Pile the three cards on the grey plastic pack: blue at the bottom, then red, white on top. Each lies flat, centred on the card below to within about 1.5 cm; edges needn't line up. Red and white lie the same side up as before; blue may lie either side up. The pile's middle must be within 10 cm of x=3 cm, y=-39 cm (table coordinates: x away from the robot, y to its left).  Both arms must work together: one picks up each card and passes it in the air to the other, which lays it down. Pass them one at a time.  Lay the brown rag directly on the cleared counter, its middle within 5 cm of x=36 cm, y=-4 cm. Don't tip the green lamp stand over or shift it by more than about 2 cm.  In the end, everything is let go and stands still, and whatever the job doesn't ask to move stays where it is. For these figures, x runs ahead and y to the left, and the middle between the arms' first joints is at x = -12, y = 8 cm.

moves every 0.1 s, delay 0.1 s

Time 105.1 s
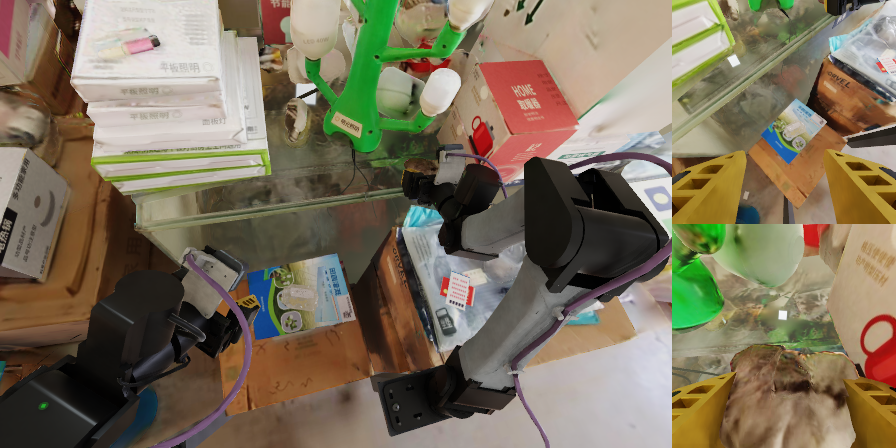C566 R565651357488545588599499514071 L473626282538569561585499447061

R501505497
R501505497
R501505497498500500491
R501505497498500500491
R501505497498500500482
R500505497498499500482
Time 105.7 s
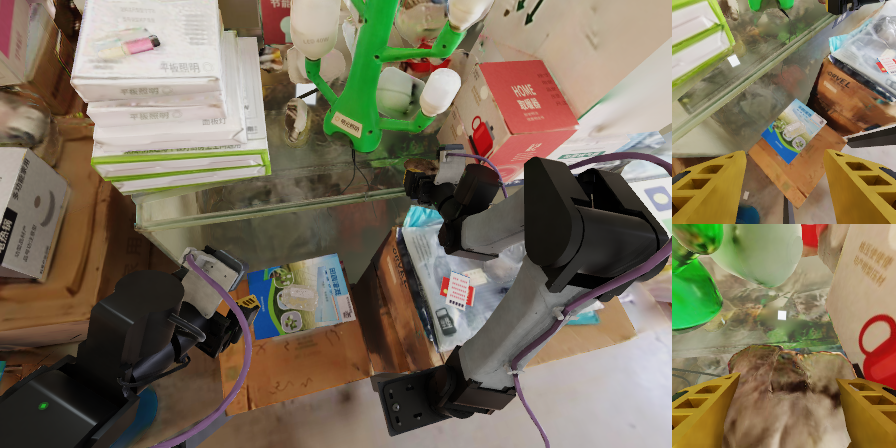C566 R565651357488545588599499514059 L473626282538569561585499447061

R500505497498499500487
R499505497498499500488
R498505497498499500491
R498504497498499500491
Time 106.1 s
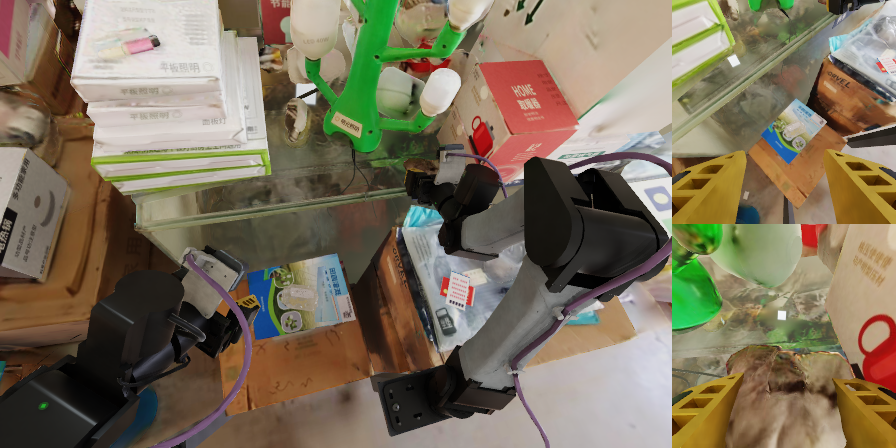C566 R565651357489545588599499513059 L473626282538569561585499447061

R499504497
R499504497
R499504497
R498504498
R498503498
R499503498
R500503498
R499503498
R499503498
R499503498
R500503498
R500503498
R500503498
R499503498
R499503498
R500498498
R500493498
R499487496
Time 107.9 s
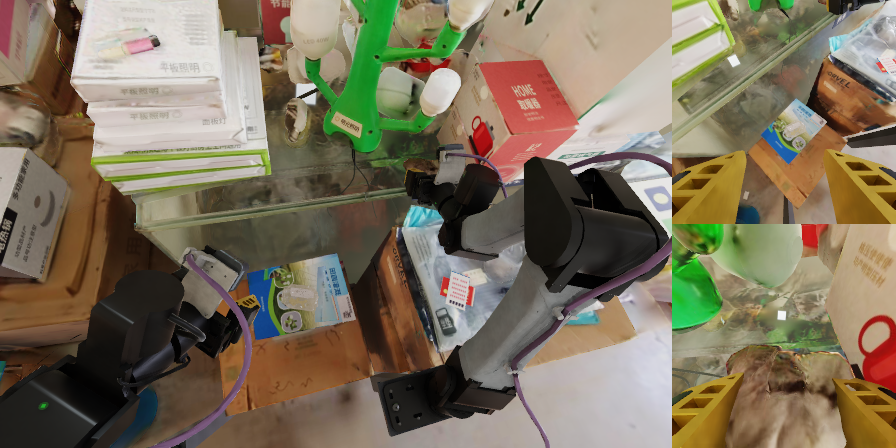C566 R565651357488545588599498514059 L473626282538569561585499447061

R499482495
R499475495
R499469496
R499470499504501501490
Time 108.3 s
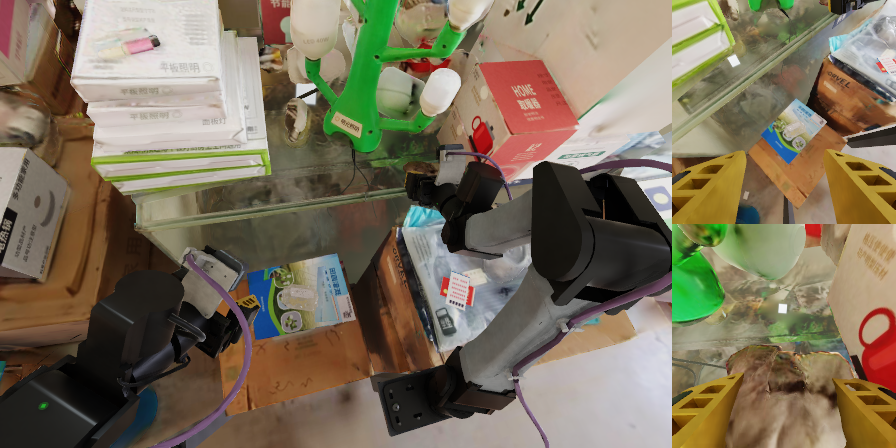C566 R565650354488552584599499515059 L473626282538569561585499447061

R500471504507501501490
R502471508509501500490
R502470510510501500490
R502470510511501500490
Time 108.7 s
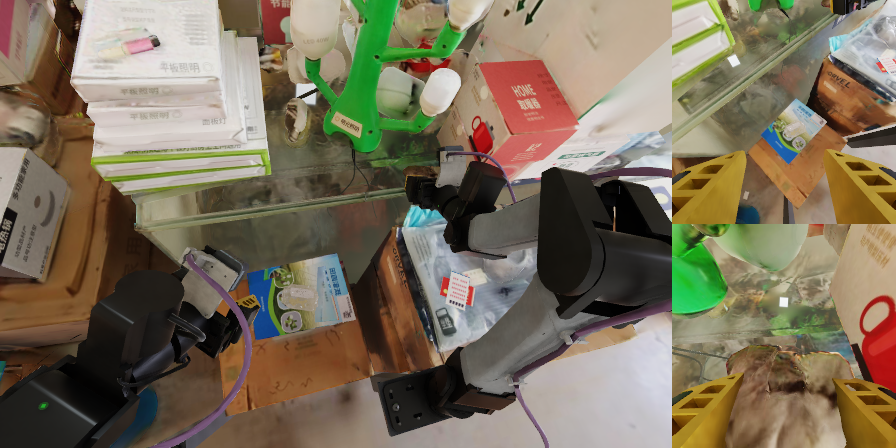C566 R564650352488555583599500515059 L473626282538569561585499447061

R501470510511501500490
R502471511511501500490
R502472513511501500490
R502474513510501500490
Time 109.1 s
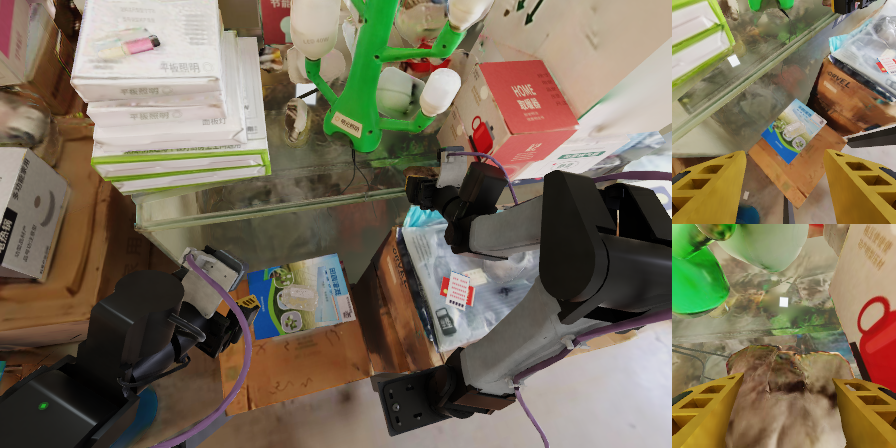C566 R564648351488554583599500515058 L473626282538569561585499447061

R501479512509501500490
R502483510507501500490
R502487509506501500490
R501490507504500500490
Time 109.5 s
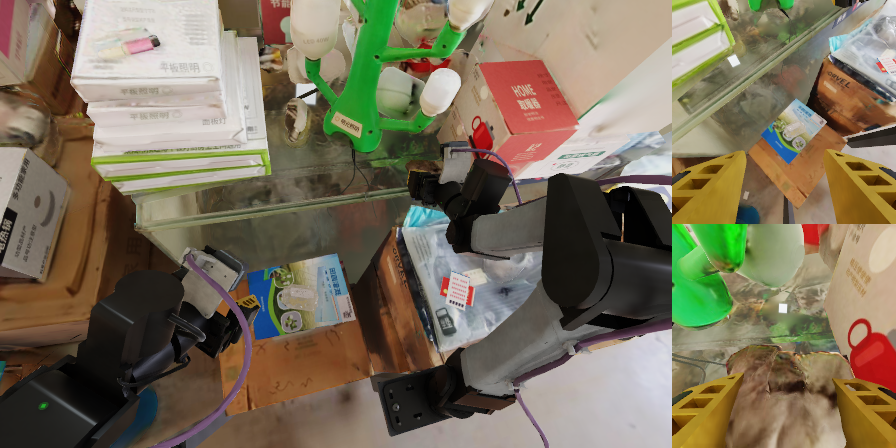C566 R565645353488550586599499514058 L473626282538569561585499447061

R501493505503500500490
R501495504
R500497503
R500498503
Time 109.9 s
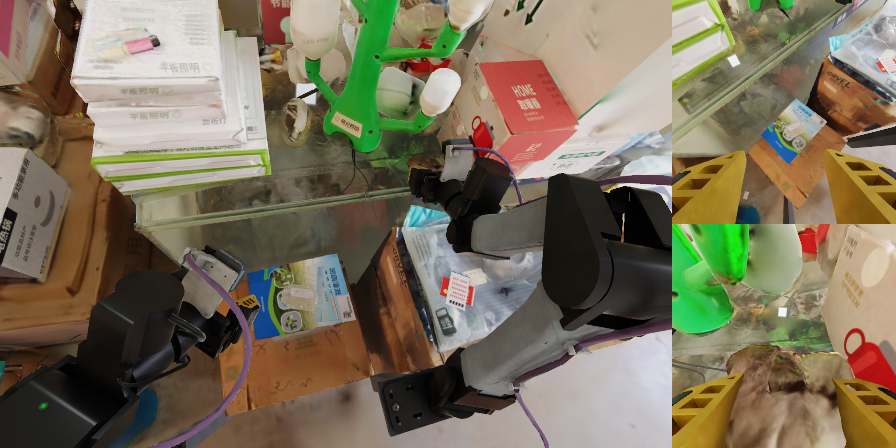C566 R565644354488548587599499514058 L473626282538569561585499447061

hold
hold
hold
R499502499
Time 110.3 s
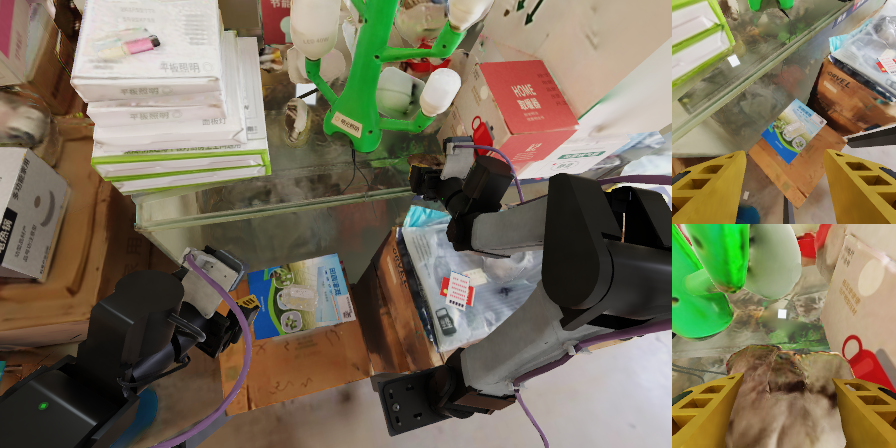C566 R565643355488547587599499514058 L473626282538569561585499447061

R500502499
R500502499
R500502499
R499502499
R500502499
R500502499
R488498494499498500490
R475494489499497500490
R463492485499496500490
R456496479498495500490
R470506481495498501490
R473511481494499500490
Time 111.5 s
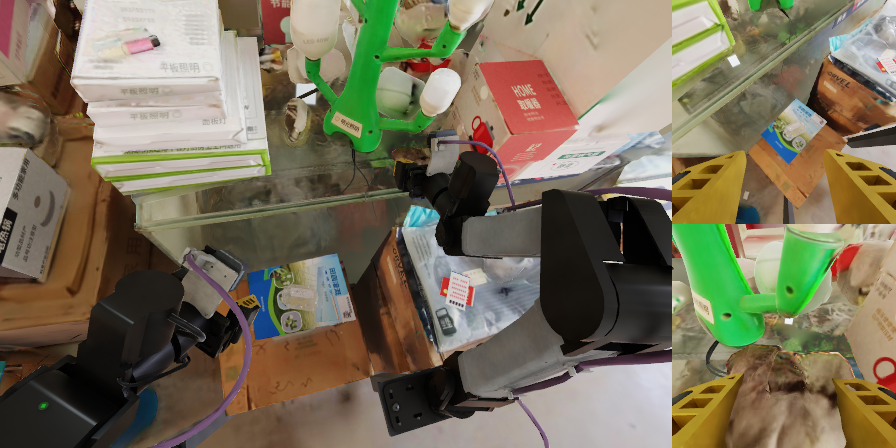C566 R551637353480543588597498523058 L473626282538569561585499447061

R472511482494499500490
R470511481495499500490
R465510481495498500490
R466509481495499499490
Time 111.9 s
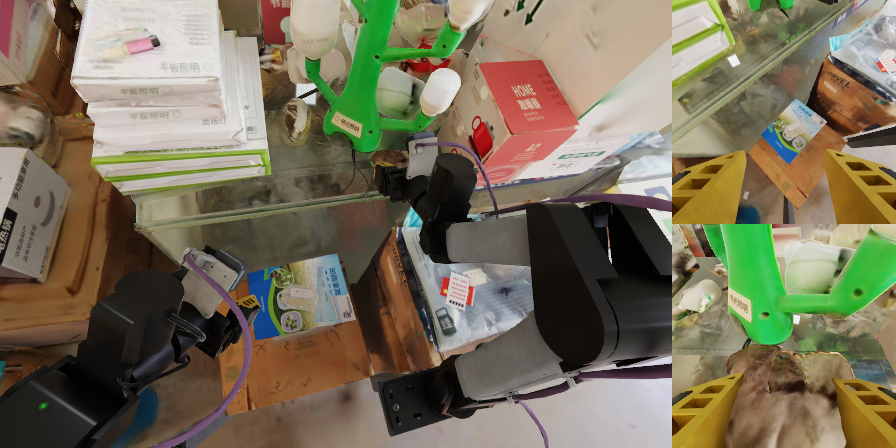C566 R540636350477544587596499527058 L473626282538569561585499447061

R470509483496500499490
R469510486496499499490
R469513489495500499490
R474514491495500498490
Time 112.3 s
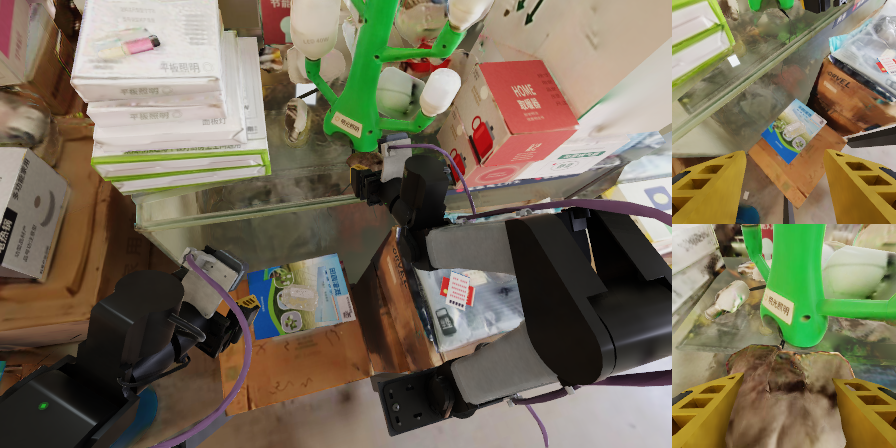C566 R527635347472543586595499532058 L473626282538569561585499447061

R470514495495500498490
R468515499496500498490
R472517500496500498490
R472524503495500498490
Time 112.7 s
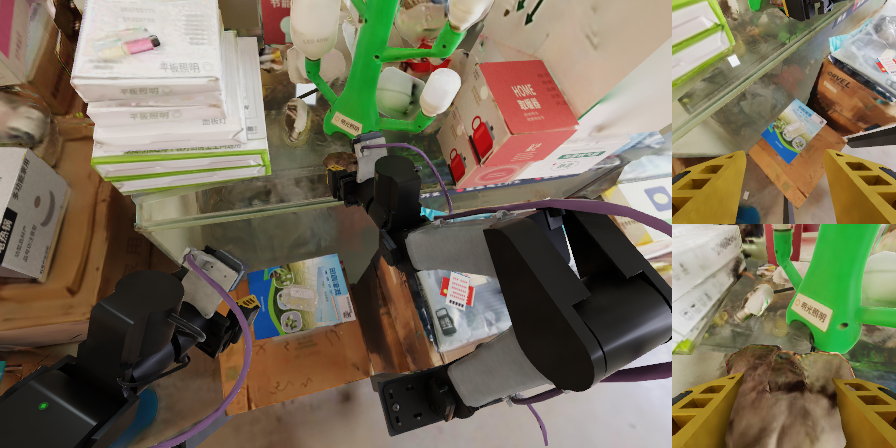C566 R515635346468543584593499536058 L473626282538569561585499447061

R474527508495501497490
R469528512496501497490
R470526511496500498490
R481523507496501498490
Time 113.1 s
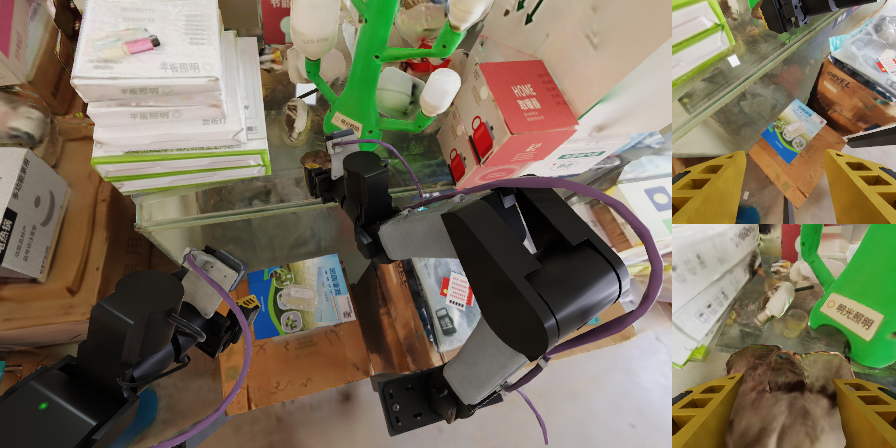C566 R504639349465544583592499539058 L473626282538569561585499447061

R488525506496502498490
R492528505496503497490
R492529503496502497490
R494528501497502497490
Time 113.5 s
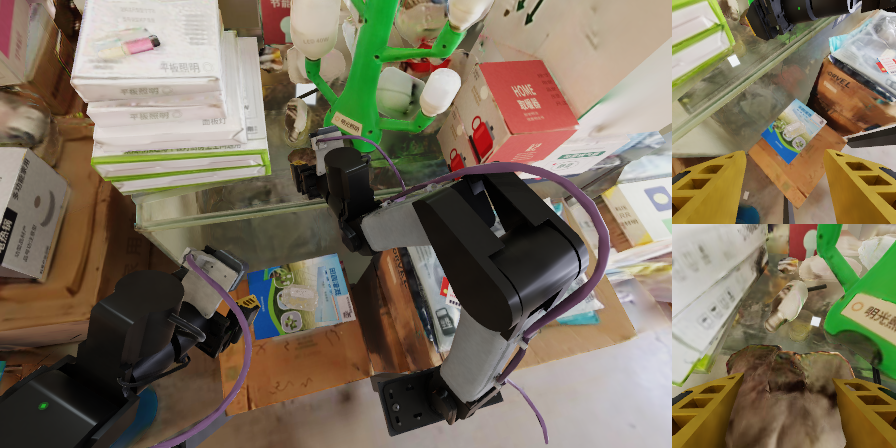C566 R499643352466545582592500539058 L473626282538569561585499447061

R496524501498502498490
R497521503498502498490
R498518502
R499517502
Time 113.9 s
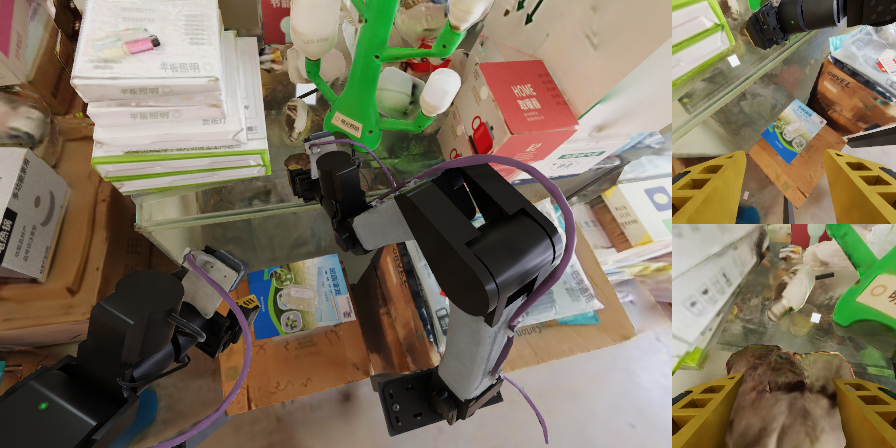C566 R498646352466547582592499538058 L473626282538569561585499447061

R499519501
R499521500
R500520500
R500516499
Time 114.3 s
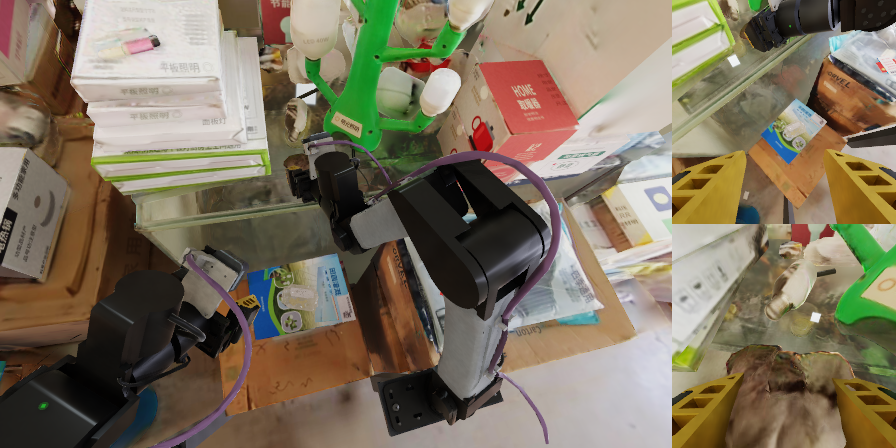C566 R498649353467547582592499538058 L473626282538569561585499447061

R500512499
R500511500
R500512499
R500512499
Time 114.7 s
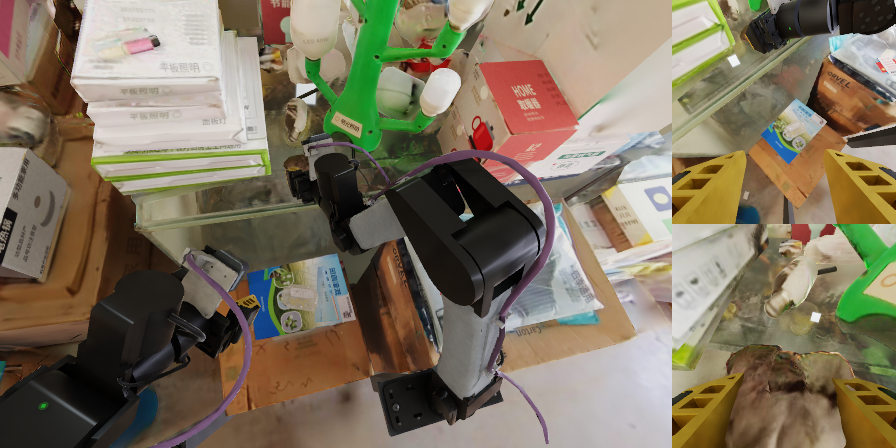C566 R498649353467547582592499538058 L473626282538569561585499447061

R500511499
R500507499
R501505499
R502505498
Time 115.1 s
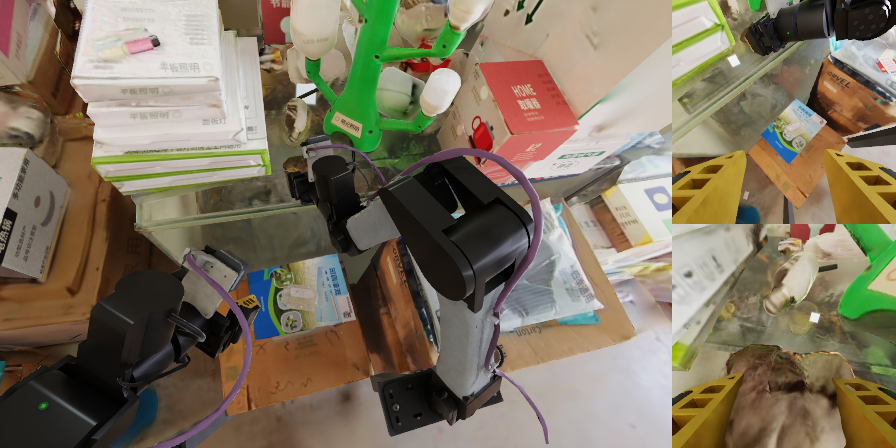C566 R497651353468546582593499537058 L473626282538569561585499447061

R502505498
R502505498
R502505498
R502505498
R502505498
R501505498
R501505498
R502505498
R502504498499500499519
R501504498499500499519
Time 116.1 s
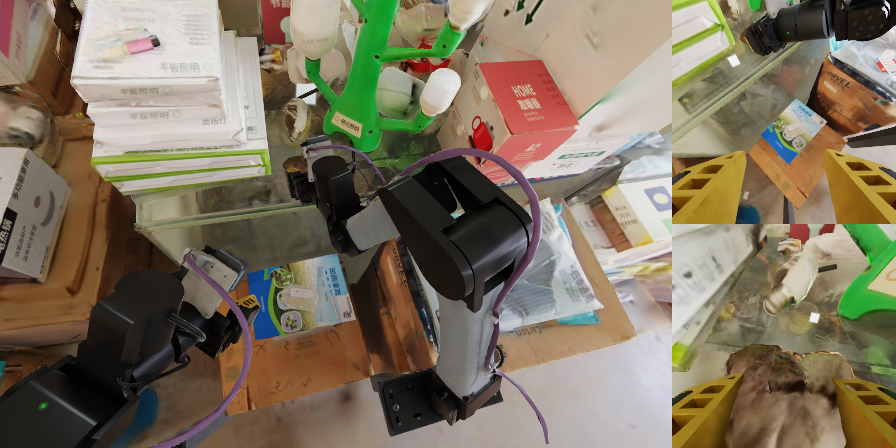C566 R498651353468546583593499537063 L473626282538569561585499447061

R501504498499500499514
R501504497
R501504497
R500504497
R500504497
R500504497
R501498496
R502491495
R503485491
R504479487
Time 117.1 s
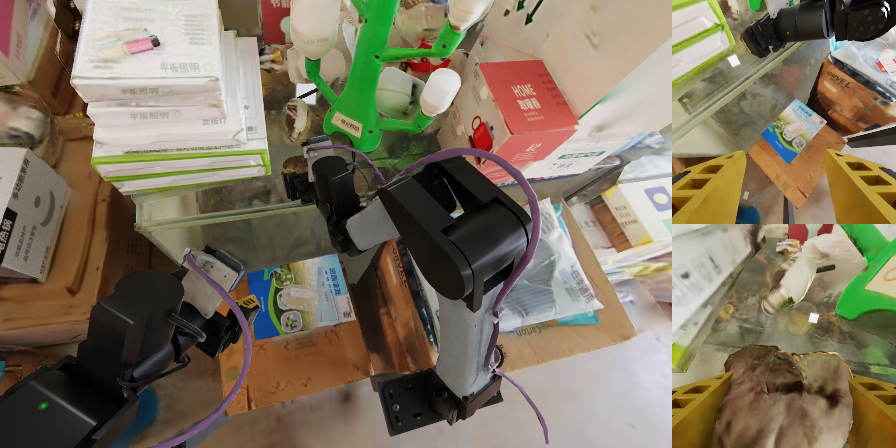C566 R498651353468547583593499536076 L473626282538569561585499447061

R507474480
R508469478
R509464477503500502500
R508458479505500503500
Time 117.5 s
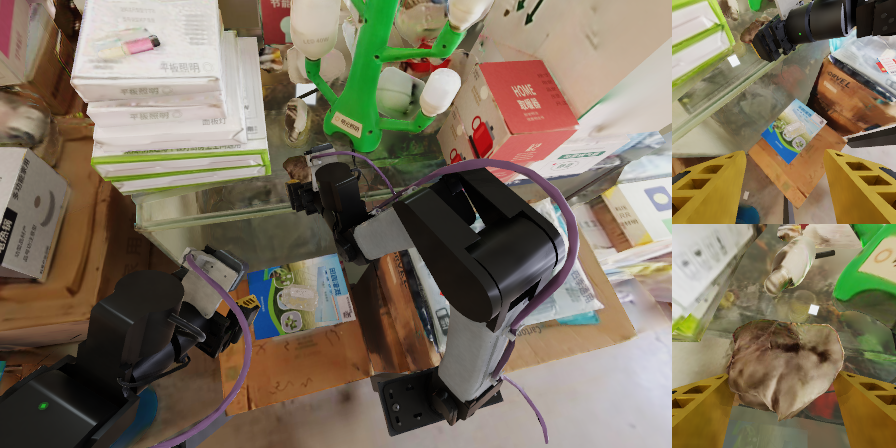C566 R502650344469554579593497538076 L473626282538569561585499447061

R507457480507501504500
R507458482508501505500
R506463485508502505500
R504468493507502505500
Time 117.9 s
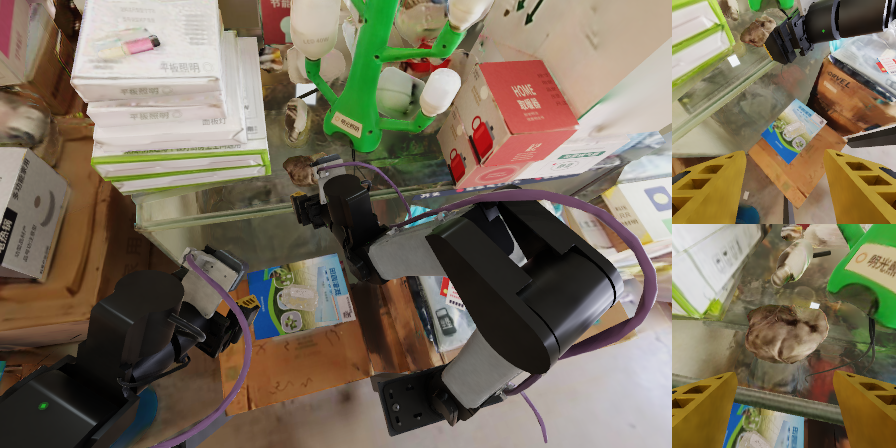C566 R505645335469554578592497539076 L473626282538569561585499447061

R502468496507502505500
R502468497507502506500
R502468496507502506500
R502468497507502506500
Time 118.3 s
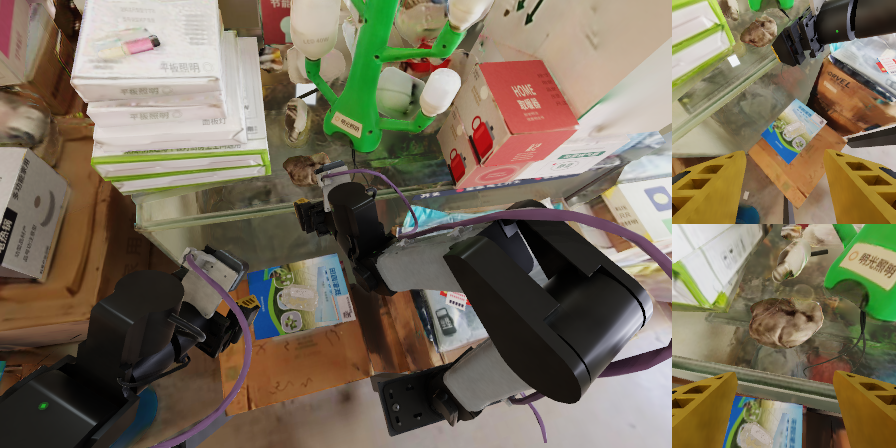C566 R506644332469554578592496539076 L473626282538569561585499447061

R501469498507502506500
R501470498507502506500
R501471498507502506500
R501472499507502505500
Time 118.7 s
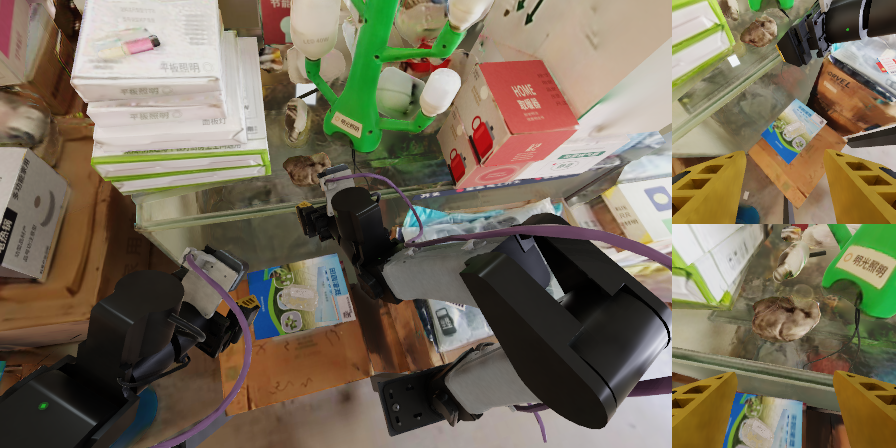C566 R507642329469554578592497539076 L473626282538569561585499447061

R500472501507502505500
R499473504508502506500
R499474505508502506500
R499474506508502506500
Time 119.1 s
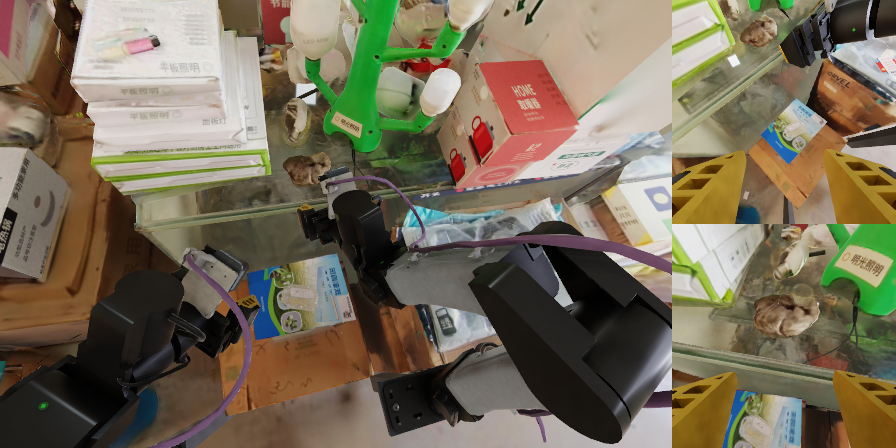C566 R508642328469555578592496539076 L473626282538569561585499447061

R497472507508502506500
R497472508508502506500
R497474507507502506500
R497481506506501505500
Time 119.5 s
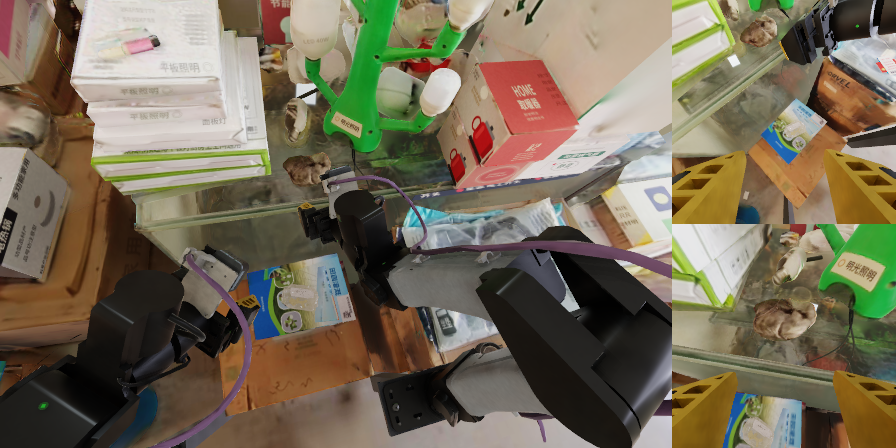C566 R508638329469551580593497538076 L473626282538569561585499447061

R498488504504501503500
R498494502
R499497501
R499498501
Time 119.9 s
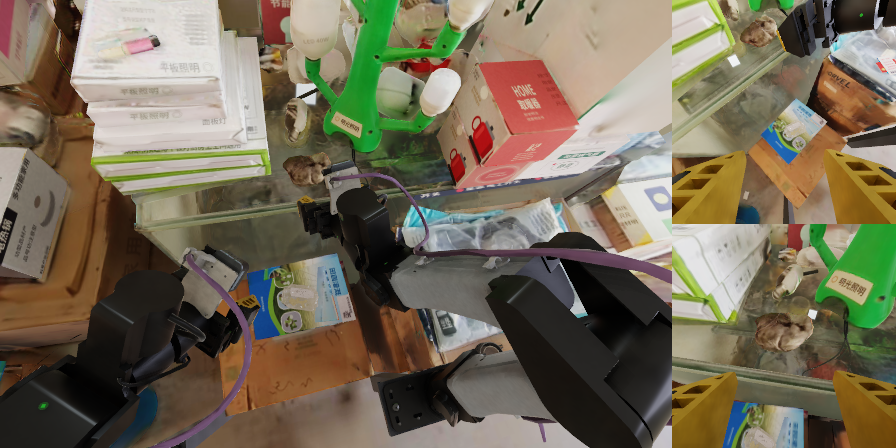C566 R507636329468548582593498537076 L473626282538569561585499447061

hold
hold
hold
hold
